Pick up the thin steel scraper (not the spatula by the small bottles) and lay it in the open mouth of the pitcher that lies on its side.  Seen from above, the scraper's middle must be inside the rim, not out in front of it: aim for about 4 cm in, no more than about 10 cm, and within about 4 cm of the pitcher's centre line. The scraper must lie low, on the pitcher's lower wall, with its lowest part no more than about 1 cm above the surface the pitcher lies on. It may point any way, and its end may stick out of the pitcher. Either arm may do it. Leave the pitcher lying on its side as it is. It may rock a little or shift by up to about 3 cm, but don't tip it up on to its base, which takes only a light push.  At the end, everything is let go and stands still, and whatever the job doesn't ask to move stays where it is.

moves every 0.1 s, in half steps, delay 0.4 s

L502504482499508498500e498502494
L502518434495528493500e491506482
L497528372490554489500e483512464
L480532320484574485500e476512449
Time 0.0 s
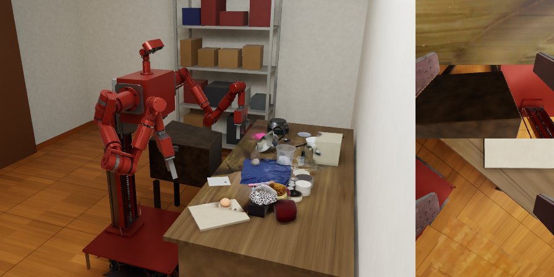C520 R462663603523597496530489405094e421641574 L548686788500600499467499405094e507660805

L456528286479584482500e468512441
L429520279476584481500e465510438
L413508298476576481500e467508444
L414500337480562486500e471504455
L442500402488538491500e482502473
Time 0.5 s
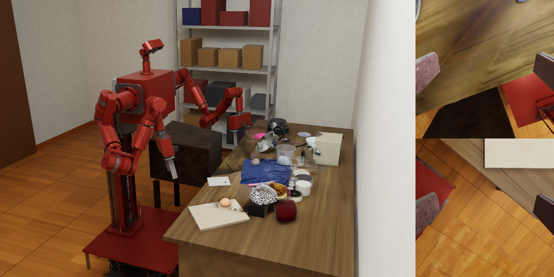C520 R462663603523597496530489405094e421641574 L544691751507598484424495436094e504661797

L476502462494514496500e492502490
L496504495
L501506502
L500506500
L500504500
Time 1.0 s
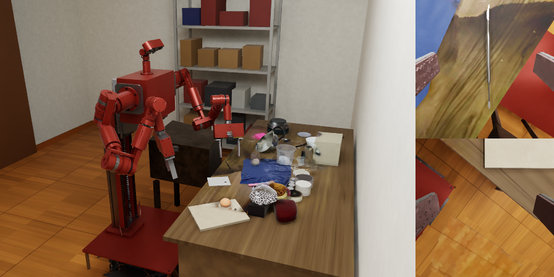C520 R462663603523597496530489405094e421641574 L527691715506594466403498478094e498662786

L501504502
L501504502
L500506500
L500506500
L498504501
L499504503
L501504502
L500506500
L500506500
L500516500502498499460
L499528498502498499460
L499532498503498501460
L499532498503498501469e516502528
L499532498502498499483e518500534
